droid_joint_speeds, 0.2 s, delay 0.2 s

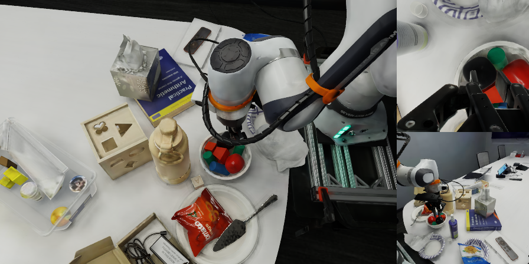R joints -8 -11 29 -160 4 144 -9, 325 101 125, -11 -9 -99, -40 92 -4, 30. Camera 398 478 848, 2 -45 -89, -100 -5 0

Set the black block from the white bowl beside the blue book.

[0.02, 0.16, -0.04, 0.16, -0.07, -0.17, 0.24, 0.33]
